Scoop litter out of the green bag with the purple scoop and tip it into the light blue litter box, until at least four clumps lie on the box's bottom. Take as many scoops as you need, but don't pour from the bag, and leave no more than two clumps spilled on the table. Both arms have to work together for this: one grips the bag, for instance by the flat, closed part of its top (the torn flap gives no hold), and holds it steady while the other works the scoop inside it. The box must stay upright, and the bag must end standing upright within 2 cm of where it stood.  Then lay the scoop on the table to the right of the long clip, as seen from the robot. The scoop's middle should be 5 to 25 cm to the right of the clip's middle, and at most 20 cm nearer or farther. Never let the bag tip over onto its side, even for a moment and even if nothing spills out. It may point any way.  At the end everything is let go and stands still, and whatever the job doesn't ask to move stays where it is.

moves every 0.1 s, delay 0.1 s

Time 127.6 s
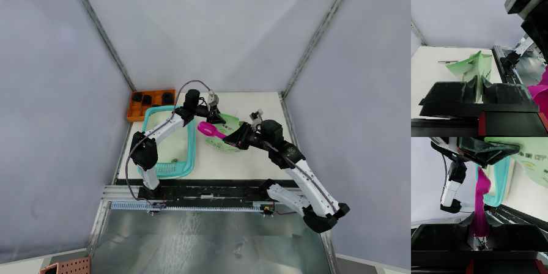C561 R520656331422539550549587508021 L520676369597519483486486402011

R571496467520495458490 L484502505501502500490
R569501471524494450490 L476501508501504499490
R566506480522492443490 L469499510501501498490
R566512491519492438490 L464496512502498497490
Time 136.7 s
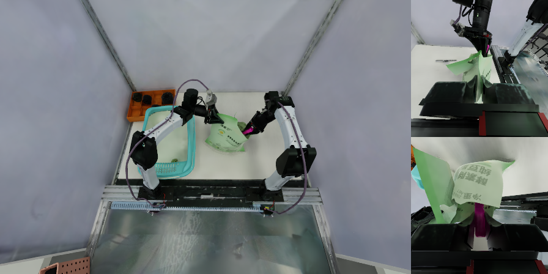C561 R547686357450587506566542439020 L518676369596518480483483403011

R500505489485516504490 L505502506505497501490
R500506488488510502490 L505502507505497501490
R499506488496494499490 L505502506505497501490
R499506487503482496490 L505502506505497501490
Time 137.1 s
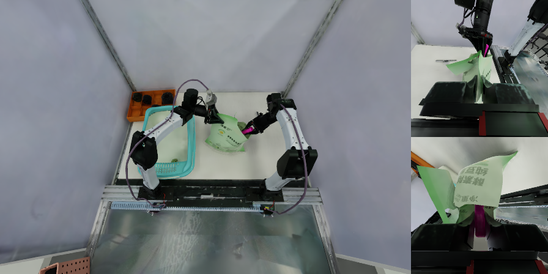C561 R547686358447584508554541426020 L518676369596518480483483403011

R498506486512464492490 L505502506504497501490
R497506486520449489490 L505502506504497501490
R496505486523444488490 L504502506505497501490
R497506487522445490490 L505502506505497501490
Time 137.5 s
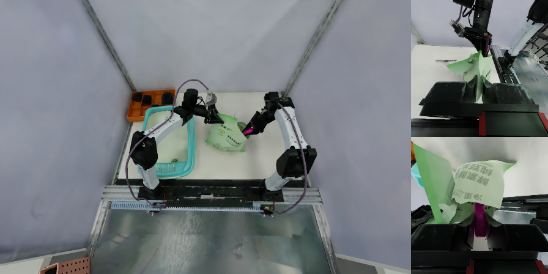C561 R547686357451587506574545450020 L518676369596518480483483403011

R498506490515460494490 L505502506505497501490
R497507493508473498490 L505502506504497501490
R496507496498493503490 L504502506505497501490
R495506497490508506490 L505502506505497501490
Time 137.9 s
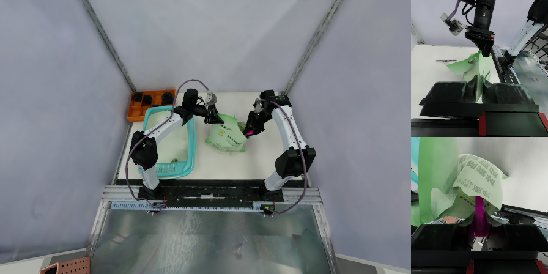C561 R548687355456590505588544484020 L518676369596518480483483403011

R495507499479527510490 L505502506505497501490
R495507500471543514490 L504502506504497501490
R495507499474536512490 L505502506504497501490
R495507497482524508490 L505502506504497501490
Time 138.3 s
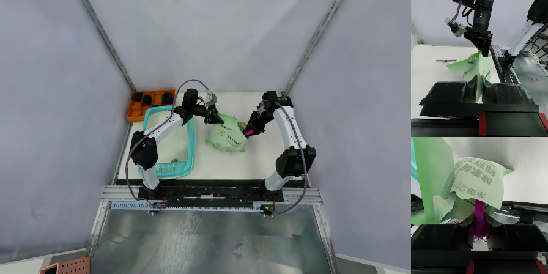C561 R547687356450586505578547459020 L518676369596518480483483403011

R495506496489510503490 L504502506505497501490
R496506495493504501490 L504502506505497501490
R497507495494502501490 L505502506505497501490
R497507494495501501490 L505502506504497501490
